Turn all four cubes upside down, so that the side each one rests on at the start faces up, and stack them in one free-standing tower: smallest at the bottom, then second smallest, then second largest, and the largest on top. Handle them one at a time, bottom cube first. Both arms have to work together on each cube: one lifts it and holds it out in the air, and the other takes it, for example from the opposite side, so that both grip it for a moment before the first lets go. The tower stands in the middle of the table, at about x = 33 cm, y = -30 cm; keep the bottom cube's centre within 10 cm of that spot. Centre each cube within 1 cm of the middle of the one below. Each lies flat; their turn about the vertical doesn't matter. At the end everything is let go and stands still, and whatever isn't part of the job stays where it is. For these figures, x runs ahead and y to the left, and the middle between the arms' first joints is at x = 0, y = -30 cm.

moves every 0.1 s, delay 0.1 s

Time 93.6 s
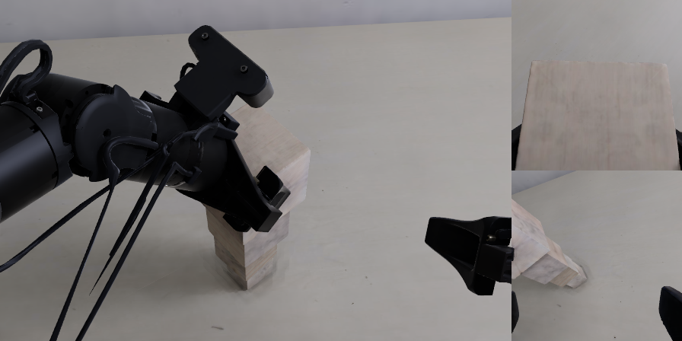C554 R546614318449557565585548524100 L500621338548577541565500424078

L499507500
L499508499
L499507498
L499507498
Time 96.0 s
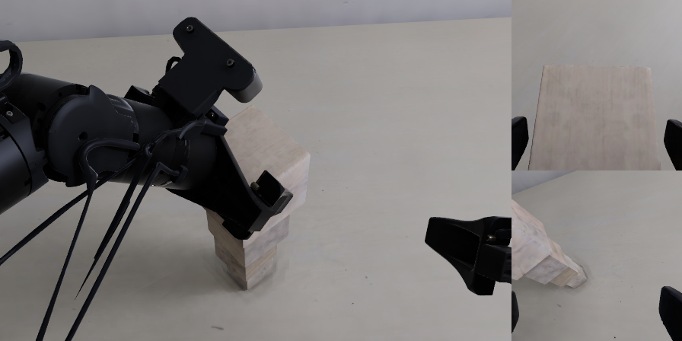C554 R546614318449557565585548524100 L498615336550575544565501424099

L471473484498500502500
L471473486
L474475488
L478478488
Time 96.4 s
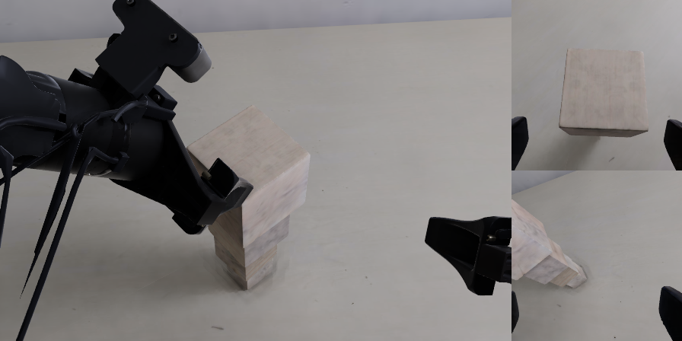C554 R546614318449557565585548524100 L489605331549576544566501425099

L485485490
L490491492
L495496495
L498499496
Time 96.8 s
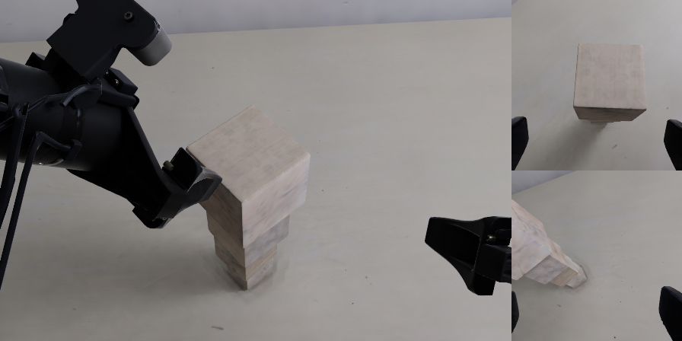C554 R546614318449557565585548524100 L484599328548576544566501425099

L499500497
L499500498
L499500498
L499500498
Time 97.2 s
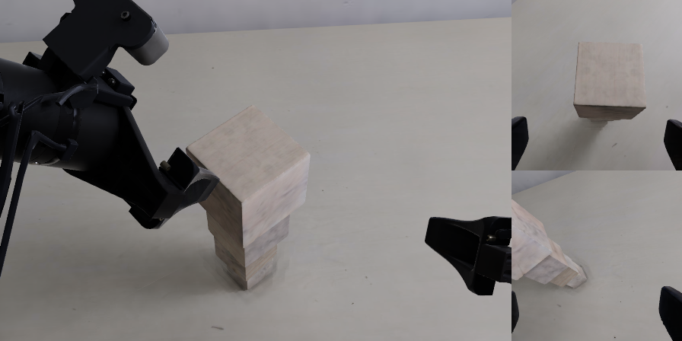C554 R546614318449557565585548524100 L484599328548576543566501425099

hold
hold
hold
hold
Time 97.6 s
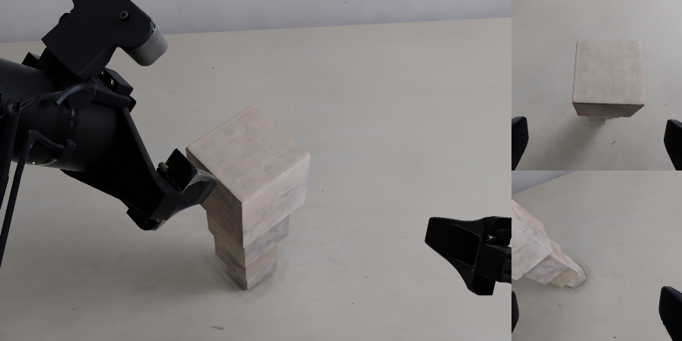C554 R546614318449557565585548524100 L483599328548577542565500424099

hold
hold
hold
hold
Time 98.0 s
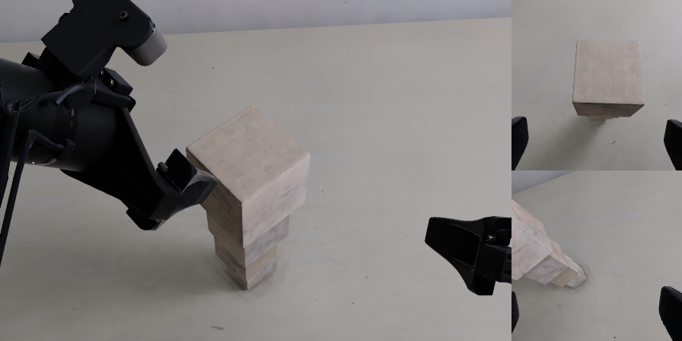C554 R546614318449557565585548524100 L483599328548577542565500424099

hold
hold
hold
hold
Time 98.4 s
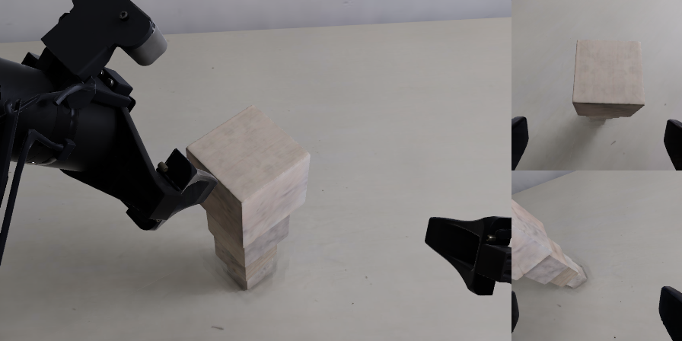C554 R546614318449557565585548524100 L483599328548577542565500424099

hold
hold
hold
hold
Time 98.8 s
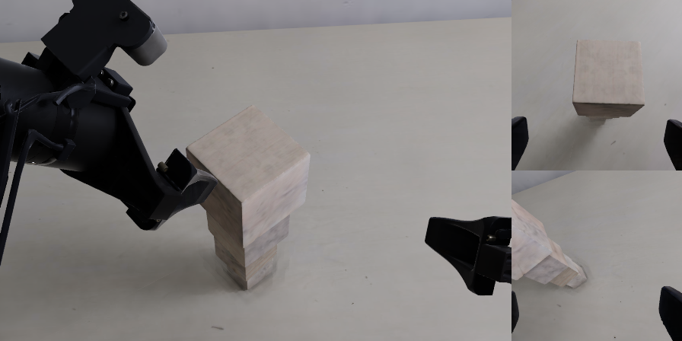C554 R546614318449557565585548524100 L483599328548577542565500424099

done
